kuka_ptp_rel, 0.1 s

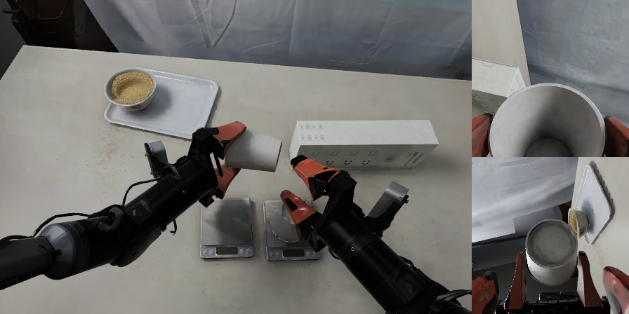R joints 41 78 -19 1 -45 98, 275 -61 213, 76 63 -17, -21 0 -98, 84. L joints -40 92 -30 0 -47 -98, 334 41 198, 79 -59 -17, 21 -1 98, 77. Camera 61 7 642, 50 6 -86, 12 -99 0

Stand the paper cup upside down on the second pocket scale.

L: PTP_REL {A1 -0.06, A2 0.04, A3 0.02, A4 -0.16, A5 -0.07, A6 0.09}
L: GRIP(74.9)
